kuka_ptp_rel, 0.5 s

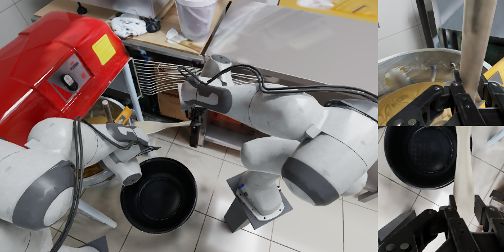R joints -15 -38 38 -163 49 127 92, 324 -218 801, 5 28 -96, 95 -30 -4, 28. L joints -85 14 38 -148 120 121 22, 488 119 770, 97 7 -21, 3 -99 -16, 24. Camera -186 27 1598, 51 -23 -83, -41 -91 0

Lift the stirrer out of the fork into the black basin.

R: PTP_REL {A1 -2.52, A2 13.71, A3 9.23, A4 2.32, A5 2.61, A6 13.13, A7 0.31}
R: GRIP(0.2)
L: PTP_REL {A1 0.76, A2 -5.69, A3 1.41, A4 -0.45, A5 3.16, A6 4.21, A7 2.83}
L: GRIP(0.4)
